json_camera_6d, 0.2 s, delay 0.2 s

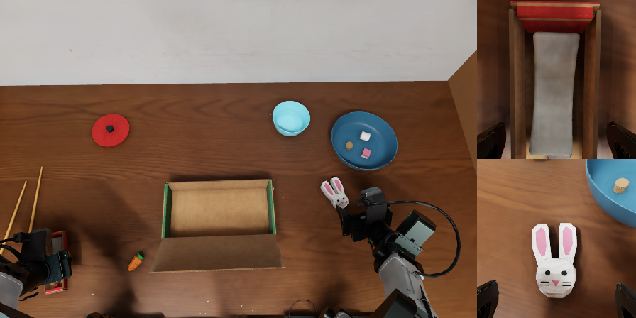R 309 127 844, -25 -48 85, 96 -26 13, 80. L -485 275 833, -8 6 100, 97 -21 9, 70. Camera 896, 1 -41 -91
{"right": {"position": [0.309, 0.127, 0.844], "rotation": [-0.161, -0.840, -0.519, 0.956, -0.263, 0.129], "gripper": 0.080}, "left": {"position": [-0.485, 0.275, 0.833], "rotation": [-0.214, -0.976, 0.041, 0.974, -0.210, 0.086], "gripper": 0.070}}

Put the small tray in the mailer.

{"right": {"position": [0.309, 0.127, 0.844], "rotation": [-0.161, -0.840, -0.519, 0.956, -0.263, 0.129], "gripper": 0.080}, "left": {"position": [-0.486, 0.273, 0.833], "rotation": [-0.211, -0.977, 0.032, 0.974, -0.207, 0.092], "gripper": 0.044}}
